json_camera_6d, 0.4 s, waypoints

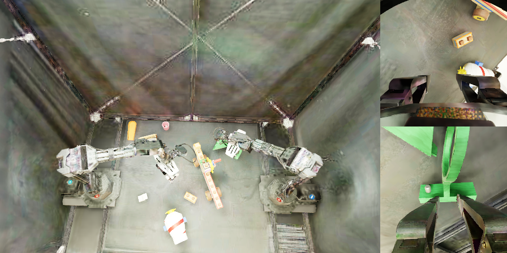R 260 123 1251, 21 33 92, 51 -84 18, 21. L -106 241 1075, 11 71 70, 61 51 -61, 45. Camera 1244, 2 -44 -90
{"right": {"position": [0.260, 0.123, 1.251], "rotation": [-0.836, -0.428, 0.344, 0.507, -0.842, 0.184], "gripper": 0.021}, "left": {"position": [-0.106, 0.241, 1.075], "rotation": [0.788, -0.491, 0.372, 0.606, 0.512, -0.609], "gripper": 0.045}}

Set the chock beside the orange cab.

{"right": {"position": [0.255, 0.118, 1.245], "rotation": [-0.842, -0.435, 0.319, 0.505, -0.845, 0.179], "gripper": 0.022}, "left": {"position": [-0.145, 0.288, 1.103], "rotation": [0.828, -0.316, 0.464, 0.545, 0.646, -0.534], "gripper": 0.049}}
